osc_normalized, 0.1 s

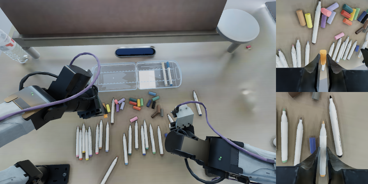R 119 -151 31, 51 18 -84, 22 -97 -8, 11. L 212 119 101, 25 -38 -89, 14 -89 42, 11. Camera 80 4 646, 35 -3 -94, -5 -100 1

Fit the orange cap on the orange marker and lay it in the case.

[0.000, 0.000, 0.000, 0.000, 0.000, 0.000, 1.00, 0.000, 0.000, 0.000, 0.000, 0.000, 0.000, 1.00]
